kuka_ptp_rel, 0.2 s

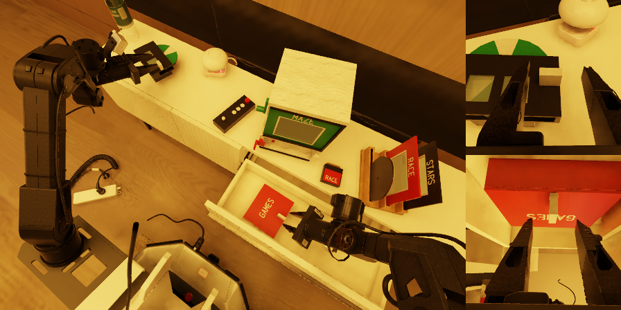R joints 15 116 -59 -4 27 107, 333 -142 238, 2 57 -82, -100 2 -1, 35. L joints 35 120 -59 -81 -53 -4, 500 490 383, 91 -33 -26, -35 -94 -1, 44. Camera 183 -33 919, 32 21 -92, 54 -84 0

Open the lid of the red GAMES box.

R: GRIP(33.6)
L: PTP_REL {A1 0.65, A2 -0.83, A3 0.64, A4 -0.11, A5 -0.62, A6 -0.45}
L: GRIP(43.8)
